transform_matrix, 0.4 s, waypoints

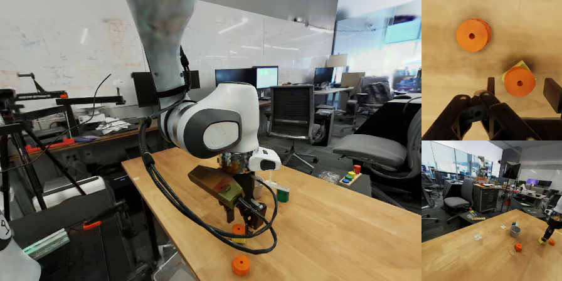R 455 -74 49, 0 0 -100, -8 100 0, 61. Camera 205 -357 403, 51 80 -31, 83 -55 -6
matrix: -0.997 -0.081 0.001 0.455 -0.081 0.997 -0.003 -0.074 -0.001 -0.003 -1.000 0.049; gripper: 0.061

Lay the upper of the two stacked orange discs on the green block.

matrix: -0.991 -0.137 -0.003 0.416 -0.137 0.991 0.002 -0.120 0.003 0.003 -1.000 0.063; gripper: 0.080
